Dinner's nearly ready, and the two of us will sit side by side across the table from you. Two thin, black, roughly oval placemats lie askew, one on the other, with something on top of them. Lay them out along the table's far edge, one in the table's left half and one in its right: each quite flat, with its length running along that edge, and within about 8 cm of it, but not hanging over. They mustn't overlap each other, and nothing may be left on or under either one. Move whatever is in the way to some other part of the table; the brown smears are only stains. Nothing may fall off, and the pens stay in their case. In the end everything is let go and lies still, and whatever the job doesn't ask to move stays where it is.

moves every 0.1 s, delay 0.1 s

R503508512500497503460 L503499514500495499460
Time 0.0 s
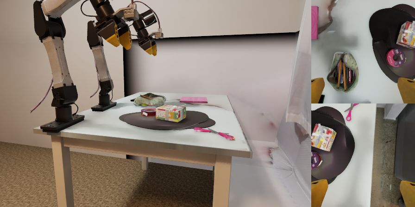C511 R473486428547588491476503403094 L499487536548587489479499402094

R506516525500494505460 L507499527501491498460
R508522533499492507480 L510499537501487497477
R508522534499493506500 L512498539501487496495
R509521532498494506500 L512498540501487496500
R509521531498495506500 L512498540501487496500
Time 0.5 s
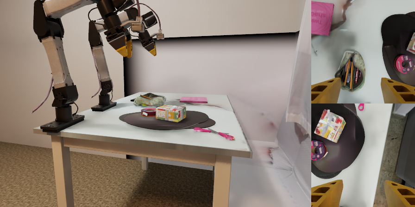C511 R475494440540592498488503401053 L501487548551586497494500400050

R510522531498495506500 L512497540501488496500
R510524531498495506500 L512496540502488496500
R510524532498495506500 L512494540502487495500
R510523532498495506500 L513491541502487494500
R510523533498495507500 L512489542502486494500
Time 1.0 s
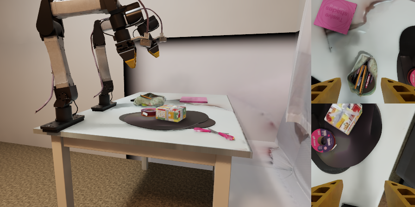C511 R478504455530595501501501400053 L506489564552585507513501401050

R510523533498495507500 L513487543503485494500
R510524533498494506500 L513486543503485493500
R510523533499494506500 L513486544503484493500
R510523534499494506500 L512487544502484493500
R511523535499494506500 L512487544502484493500
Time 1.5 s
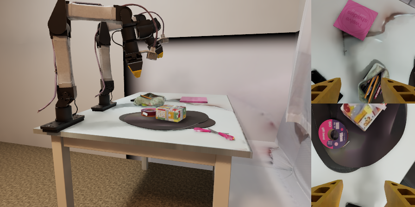C511 R482514469518598502513500401053 L511488580553583518531501405050

R512522536499493505500 L511487545502483493500
R513519537499493505500 L511486545503483493500
R515516538500493504500 L511486545503483493500
R516515539501493503500 L511486545503483493500
R515514537502493503500 L510486543503483494500
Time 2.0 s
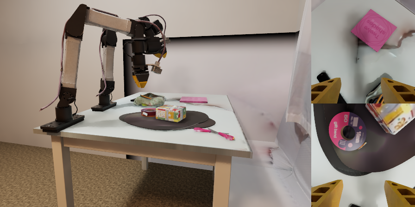C511 R484526482505600500525499403053 L516488596551581529549501413050

R512508529502495501500 L507487533503487495500
R511505526502496500500 L503488520502491495500
R511503525503496500500 L501487512502495495500
R511504525503496500500 L501486509503496495500
R509505522503497501500 L502486508503497495500
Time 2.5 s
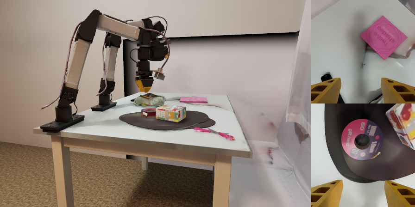C511 R487532491500600499532500405053 L518488604549580535558501418050

R507502520502497500500 L502486507503497496500
R507500518502498500500 L501487506502498496500
R506499517502498500500 L501489506502498497500
R506500516503498500500 L500495504
R505501515502498500500 L501498502
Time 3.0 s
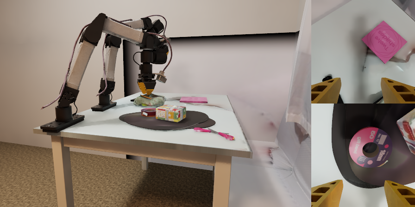C511 R489535496498600500535500406053 L518485606550578538560500420050

R504500515502498500500
R504498513502498500500
R503497510
R503496509
R503496508
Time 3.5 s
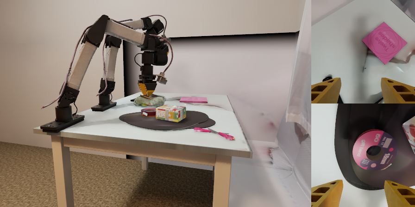C511 R490536498496600500537501407053 L518485606551577538560500420050

R503496508
R503496508
R502497507
R501499504
R500500502
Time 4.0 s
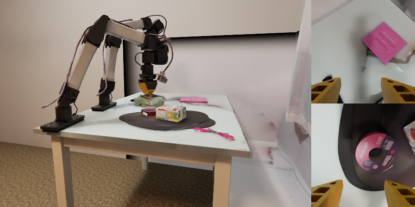C511 R491535499497600501537502407053 L518485606551577538560500420050

hold
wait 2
R501515501
R501530502
R498536500
R492544497498500504500
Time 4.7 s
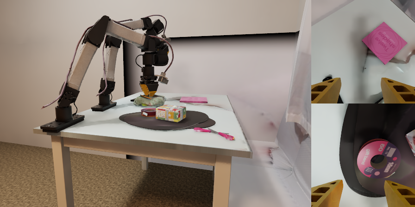C511 R492539501500600503538503407053 L518485606551577538560500420050

R493546498499500503500
R493535497499500503500
R491531496498500503500
R493528497
R493522497
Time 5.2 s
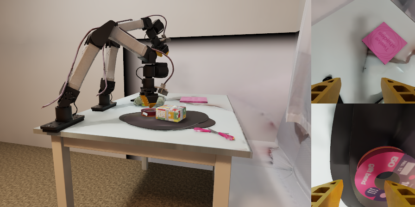C511 R492552501499600503538503408053 L518485606551577538560500420050

R492516495498501503500
R493510495498501502495
R495507496499501501495
R495507496499501501492
R494507496499501502492
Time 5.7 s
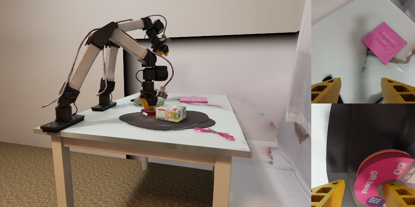C511 R491556501498600502538503408047 L518485606551577538560500420050

R496505496499501501492
R498502498499501501492
R499501498499501500492
R500500499500500500492
R500500499500500500492
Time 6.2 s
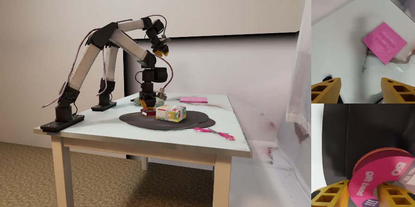C511 R490557501497600502537503407033 L518485606551577538560500420050

R500500499500500500492
R500500499500500500495
R500500499500500500506
R498487499
R497474498
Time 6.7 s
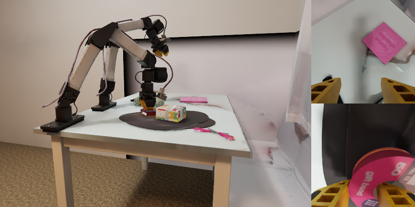C511 R490557501497600502537503407032 L518485606551577538560500420050

R485469496
R479466497502500496500
R480467498503500494500
R473477497502500495500
R467487494502500497500
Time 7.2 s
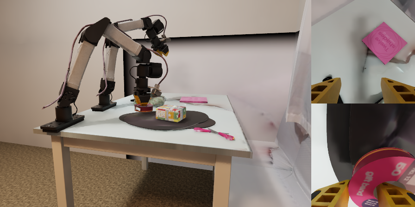C511 R482551498495600501537502407032 L518485606551577538560500420050

R464491493
R466490494502500497500
R465490494502501496500
R467491495502501496500
R466492495503501496500
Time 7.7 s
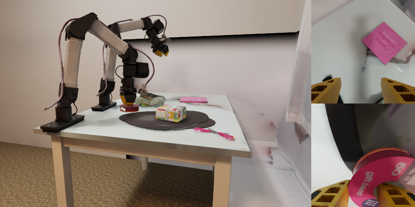C511 R464551494493600499538502408032 L518485606551577538560500420050

R466493494503501496500
R466493494502501497500
R466493495502502497500
R465494494502502497500
R465495494502502497500
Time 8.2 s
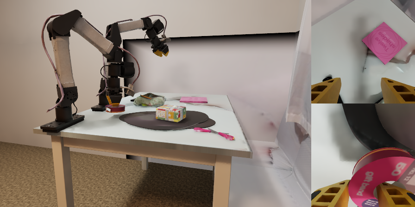C511 R448550490495600500539502408032 L518485606551577538560500420050

R471501495502502498500
R478506496502502498500
R482508496
R488506500502502498500
R495505502503502498500
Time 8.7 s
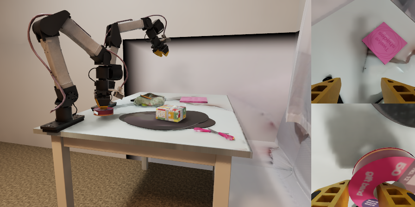C511 R436554487495600499539501408032 L518485606551577538560500420050

R499505503503502498500
R500505503
R500504503
R500505503
R500505503
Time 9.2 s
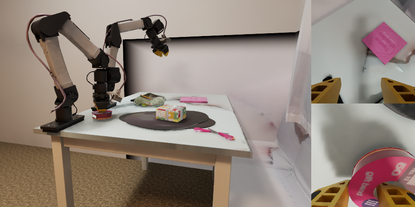C511 R435557487497600500537502407032 L518485606551577538560500420050

R500505502
R500503502
R500500502
R501499503501499500521
R501498503501499500521
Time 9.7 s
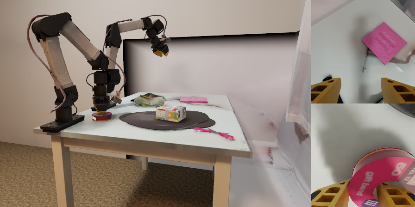C511 R435559487497600501537502407037 L518485606551577538560500420050

R501498503501499499511
R501498503
R501498503
R502498502
R502498502
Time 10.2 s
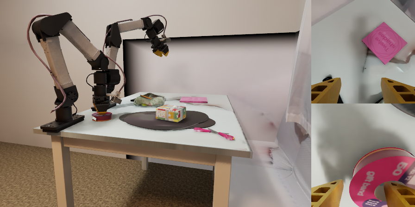C511 R435559487497600501537502407052 L518485606551577538560500420050

R502498502
R502498502
R501498502
R501498501
R501499501
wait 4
R501493501
R502486502
R505463505
R506444506
